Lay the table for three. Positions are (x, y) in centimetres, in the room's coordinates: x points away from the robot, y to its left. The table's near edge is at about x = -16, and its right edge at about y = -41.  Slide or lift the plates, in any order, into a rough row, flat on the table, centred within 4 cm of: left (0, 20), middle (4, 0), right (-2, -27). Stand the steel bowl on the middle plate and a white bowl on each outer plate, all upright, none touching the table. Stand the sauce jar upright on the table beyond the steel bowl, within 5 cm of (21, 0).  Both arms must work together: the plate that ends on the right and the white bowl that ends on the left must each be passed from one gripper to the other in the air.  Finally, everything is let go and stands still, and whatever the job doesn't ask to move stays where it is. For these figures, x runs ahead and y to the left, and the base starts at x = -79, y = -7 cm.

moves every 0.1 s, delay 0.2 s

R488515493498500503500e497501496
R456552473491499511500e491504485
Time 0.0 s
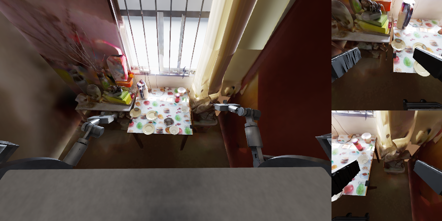C554 R625704409500567574600499501096e629668272 L370719391501567574600498501096e366670253 E500554

R420594441483499521500e483506472
R395619406476502527500e477507460
R435572435484502516500e485504474
R433570419482504516500e484502471
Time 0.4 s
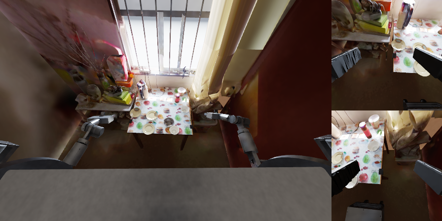C554 R594740386480580557596527497096e624669263 L370719391501567574600498501096e366670253 E500554

R406595373473509522500e478501458
R440560411481505513500e485500472
R452544417483505510500e487499476
R444548398479508512500e485498471
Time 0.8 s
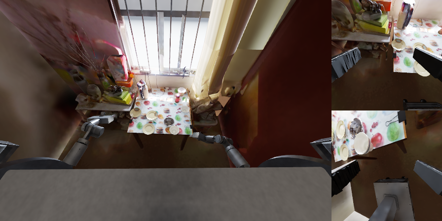C554 R567768348465586536587544479096e617670249 L370719391501567574600498500096e366670253 E500554

R458534418484506508500e489498477
R485512469494502503500e496499491
R497502494
hold
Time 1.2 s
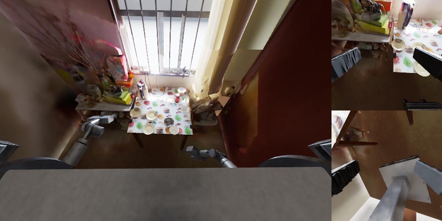C554 R551782319457588521579548462096e613670242 L370719391501567574600498501096e366670253 E500554

hold
hold
L503503502e501500502
L513511506499501499500e505500509
L525521512497503499500e510500518
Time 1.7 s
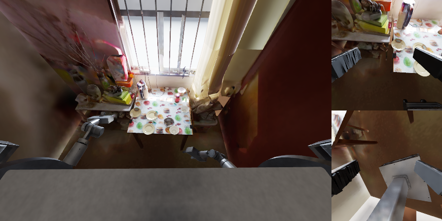C554 R551782319457588521579548462096e613670242 L370719391501567574600498501096e367670255 E500554

L536528517496504499500e514499527
L544532521495505499500e517498533
L549534522494506499500e520496538
L550533523495506499500e521493541
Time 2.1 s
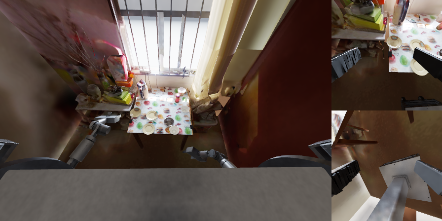C554 R551782319457588521579548462096e613670242 L384731397506572570600496495096e372669264 E500554

L548530522495506500500e522490542
L544527520495506502500e522488542
L539523519495506502500e521486541
L531519517496505503500e519484538
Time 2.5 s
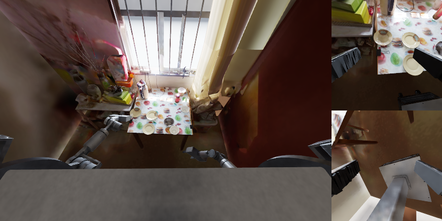C554 R551782319457588521579548462096e613670242 L405745406512577563599496486096e380666281 E500554

L523513515497504503500e517484533
L516509512497503503500e514486527
L510506510498502502500e510488521
L505503506e506493512
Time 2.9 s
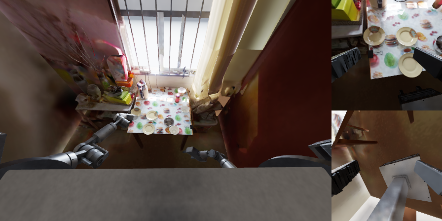C554 R551782319457588521579548462096e613670242 L415752412512581557598499480096e387660294 E500554

L502501502e502498504
hold
hold
hold
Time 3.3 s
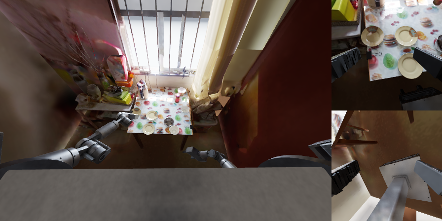C554 R551782319456588521579548462096e613670242 L416753413512582557598500479096e389658299 E500554

hold
R500500500500500500460 L502505503495501501460
R500500500500500500460 L504510505491501502460
R500500500500500500468 L506508509491500502460
R500500500500500500485 L505506507493500502460
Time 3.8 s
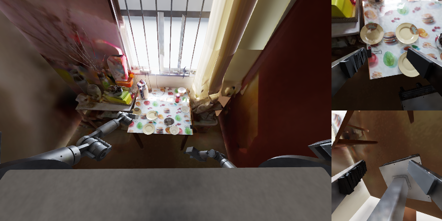C554 R551781319456588521579548462055e613670242 L417756414511586550598500479056e392653305 E500554

L505505508493500501468
L505509507491500501486
R501503500 L505509508491501501500
R501503500 L507506507493501500500
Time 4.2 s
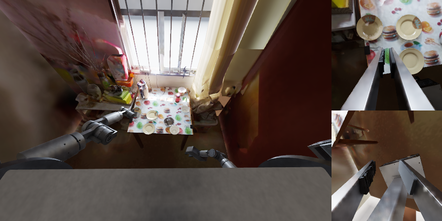C553 R550775329456588520579548463040e612667250 L416754425508592539598500480005e398637329 E500554

R500503500 L504506505496499500500
R500503499 L503507505495500501500
L503507504495500501500
R500502500 L503506505496499500500
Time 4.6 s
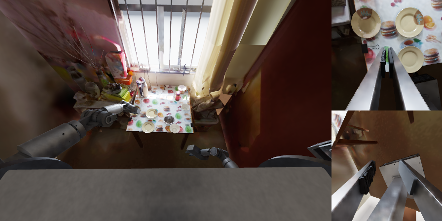C554 R555767326456588520580548464040e620667243 L422748422507595531598499480005e403628333 E500554

R500502500 L502506504496500501500e496513509
R500503500 L502507504495501501500
R500503500 L504507504495500500500
R500502500 L503507505495500501500
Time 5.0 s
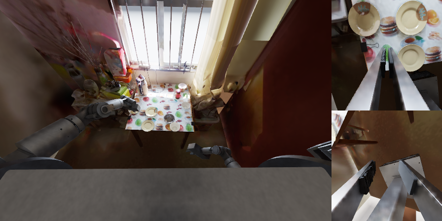C554 R550760324456588520579548463040e614669237 L420743422507597525598499479005e398626337 E500554

R500502500 L503506504496500500500
R500503500 L503505504496500500500
R500503500 L502505504496500501500
R500502500 L502505503497500501500
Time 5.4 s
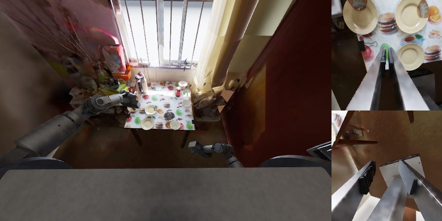C554 R552755320456588520579548463040e615673231 L422740421506598519598498479005e399626337 E500554

R500502500 L502505503497500500500
R500502500 L501505503497500500500
R500503500 L501504502
R500503501 L502504502498500501500
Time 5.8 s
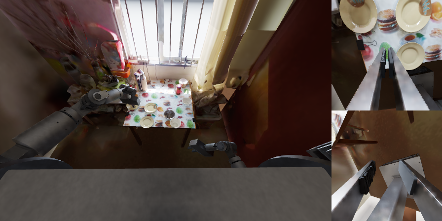C553 R553736329457588521579548462040e615663238 L424722431505599515598498478005e400611350 E500554

Re497518499 L501502501
R499502500 L502503502498501500500
L500502503e501513502
R500502500 L501504502499500500500e503516500
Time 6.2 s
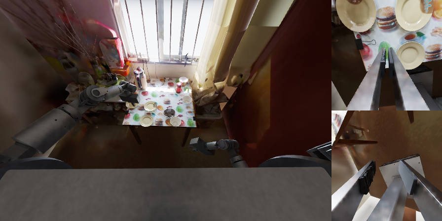C554 R552733324456588520580548463040e614668233 L422720425504599512598498479004e399612344 E500554

L501504500498500500500
L501503502
R500502501 L501503502498500500500
Re497524502 L501503501
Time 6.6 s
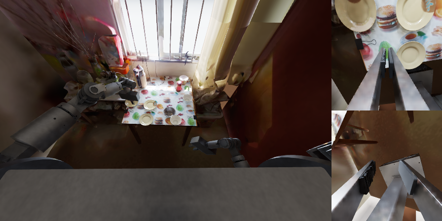C554 R553728321456588521579548463040e614669230 L425716424505599511598498478004e401611345 E500554

R500502501e497527503 L502504502498500501500
R499502501 L502503502
R499502501 L501502502
Re499509501
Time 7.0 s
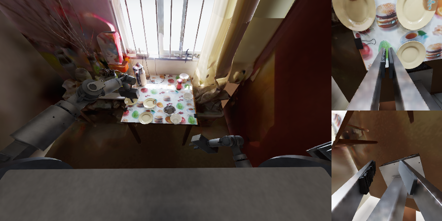C554 R552719326456588520580548464040e613665236 L422707427503600508598498480004e399603348 E500554

Re499509501
L497500501e503508498
Le506511496
Re500503500 L502501498
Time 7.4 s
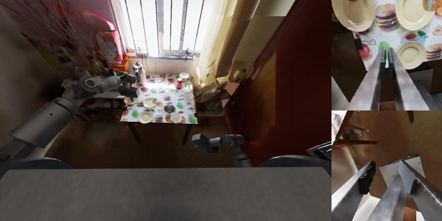C553 R550715324456588521579548462040e611663234 L422703428503600508598499479004e397598350 E500554

Re500506500
L498500502e507509496
L500501500e510512494
L501501498
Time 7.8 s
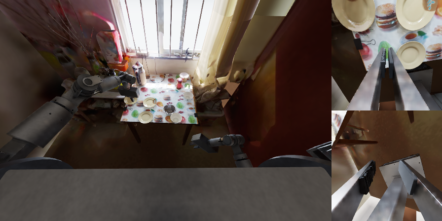C553 R550714324456588521579548463040e611663234 L422703428504600508598498479004e396598350 E500554

hold
hold
Le504504498
Le505506497
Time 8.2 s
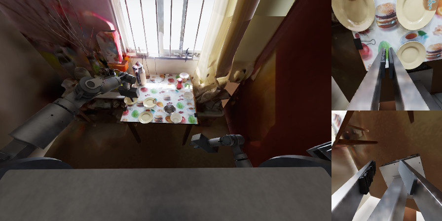C553 R550715324456588521579548463040e611663234 L422703427504600507598498479004e397599349 E500554

Re499503500 L502501498
L498502500e500502499
Re501498499 L489506500500498502500e508517491
L485516495500496503500e506519490
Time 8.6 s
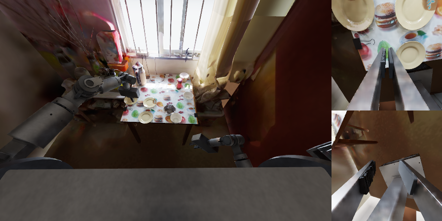C554 R551717323456588520579548463040e612665232 L422705426503600508598498479004e398603347 E500554

L477520496501496504500e503521490
L471525494501495505500e503527486
L468526492502495506500e502530483
L468525491503495506500e504535477
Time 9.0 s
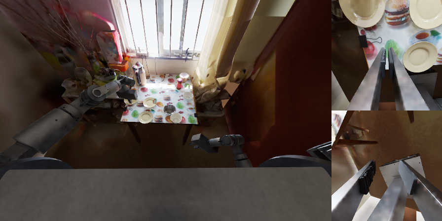C554 R551717323456588520579548463040e612665232 L413713424497600509599504486004e401613341 E500554

L472524489504496506500e504537474
L476521487505497506500e503539469
L484518485506499506500e503541465
L495514483507501504500e502540461
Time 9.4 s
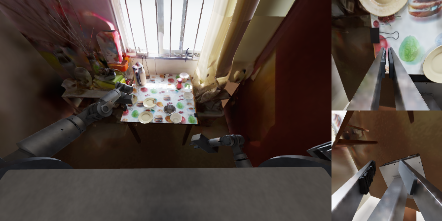C554 R551717323456588520579548463040e612665232 L400723420487598515599514493004e403629330 E500554

L506510480507503502500e502539457
L518506476507506501500e502536454
L530503472507508500500e501533452
L540501467507509498500e500530451
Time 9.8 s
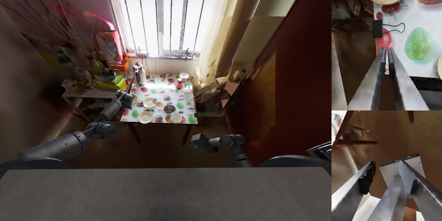C554 R551717323456588520579548463040e612665232 L403726413485595526598518491004e404645313 E500554

L548499462506510496500e499526450
L554497457504511494500e499522452
L556495453503511493500e499518454
L555493452503511493500e498514456
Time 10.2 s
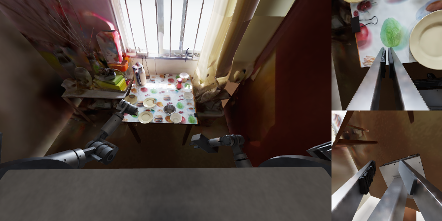C554 R551717323456588520579548463040e612665232 L423725398495593537597514478004e404657293 E500554

L551492453502510492500e498511460
L545492457501508493500e498508466
L536492463501507494500e499505473
L526493472500506495500e499503480
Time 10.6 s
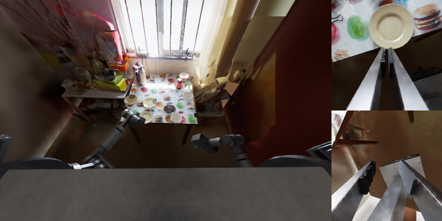C554 R551717323456588520579548463040e612665232 L445721379511591540594504465004e403662277 E500554

L515497483500503498500e499501489
L506499494e500499496
hold
hold
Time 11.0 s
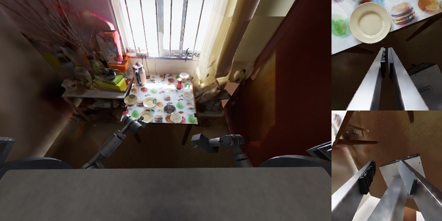C554 R551717323456588520579548463040e612665233 L452720371517590539592500460004e403664271 E500554

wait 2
B505501500
B510502500
B515503500
B518504500
B520504500
B521505500
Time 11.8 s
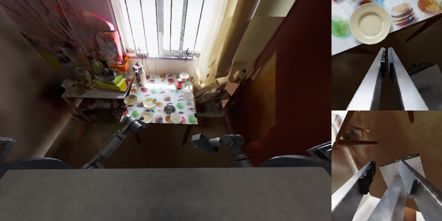C554 R551718326456588520579548463040e612666236 L452720374517590539592500460004e403665274 E500554

B521505500
B521506500
B521506500
B521506500
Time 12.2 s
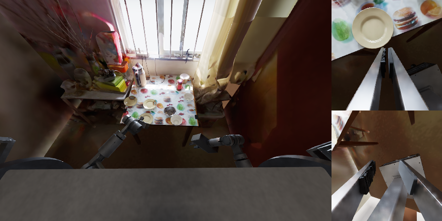C554 R550717325456588520579548463040e611665234 L451719373517590539592500460004e402664273 E500554

B521506501
B522506501
B522505500
B522505500
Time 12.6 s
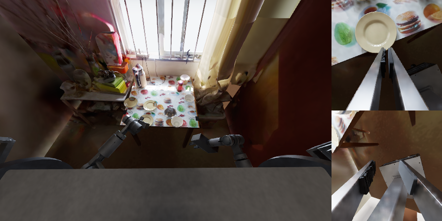C554 R552718324456588520580548464040e615667235 L453721371516590540592501462004e405665269 E500554

B522505500
B521506500
B521506500
B521506501
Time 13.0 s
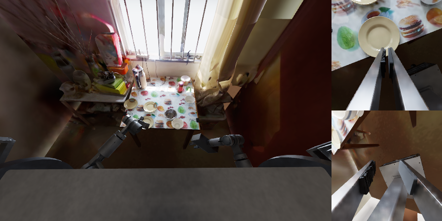C554 R548719326456588521579548463040e608667235 L449722374517590539592501460004e400666274 E500554

B521506501
B521506500
B521506500
B521505500
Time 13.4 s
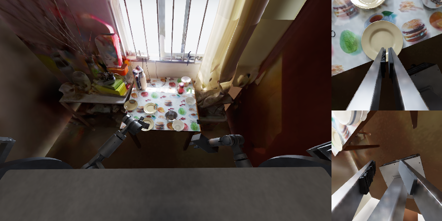C554 R551719323456588520580548463040e613667233 L452721370516590539592501461004e404665270 E500554

B521505501
B522505501
B522506500
B522506500
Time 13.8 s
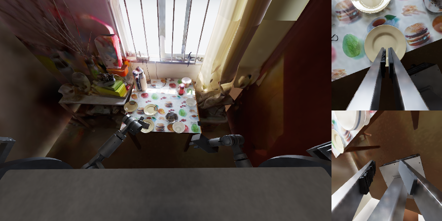C554 R550718325456588520579548463040e611667235 L451721373516590539592501460004e402665273 E500554

B521506501
B521506501
B521506501
B521506500
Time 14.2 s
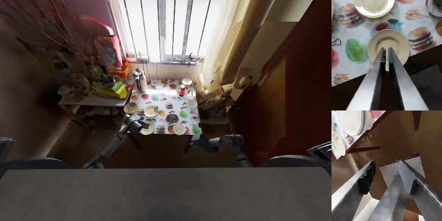C553 R547717329457588521579548461040e606665238 L449720379517590539591501458004e398664280 E500554

B521506501
B521505501
B521505501
B521505500
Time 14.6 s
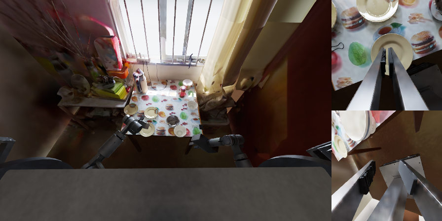C553 R552714328456588520580548464040e613663238 L452717375516590539592501461004e404661274 E500554

B522506500
B522506501
B522506501
B522506501
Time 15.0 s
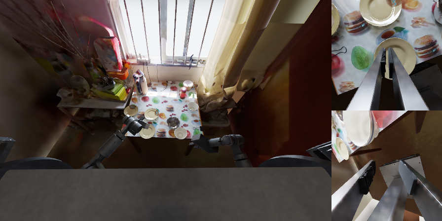C554 R557714325456588520579548463040e617663234 L458717373516590539592501460004e408661272 E500554

B521506500
B521506500
B521505501
B521505501
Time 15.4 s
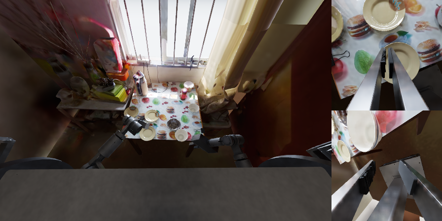C554 R552720322456588520579548463040e613669232 L453723370516590539592501460004e404667269 E500554

B521505501
B521506500
B521506500
B522506501
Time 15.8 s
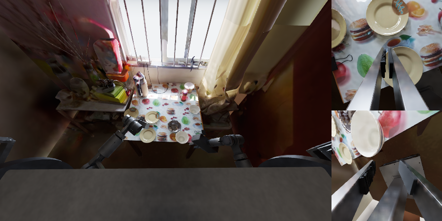C554 R553719326456588520580548463040e615667236 L454722373516590539592501461004e405666272 E500554

B522506501
B522506501
B521506501
B521505500
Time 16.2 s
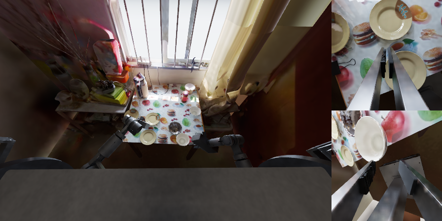C554 R549718325456588520579548463040e610666235 L451720374517590539592501460004e401665273 E500554

B521505500
B521505501
B521506501
B522506500
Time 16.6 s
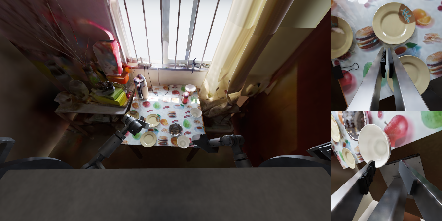C554 R551716326456588520579548463040e612664236 L452718375517590539592501460004e403663274 E500554

B522506500
B522506501
B521506501
B521506501
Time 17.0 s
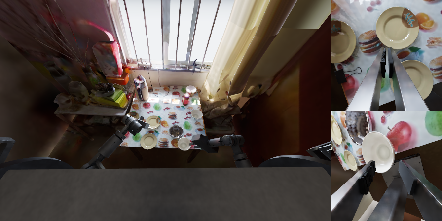C553 R549715324456588521579548463040e610664234 L451718373517590539592501460004e401662273 E500554

B521505501
B521505501
B521505500
B521506500
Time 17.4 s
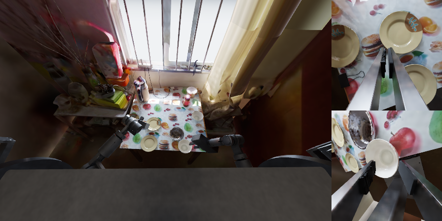C553 R552717333456588520580548464040e614665244 L452719380516590540592501462004e405664279 E500554

B521506501
B521506500
B522506501
B522506501
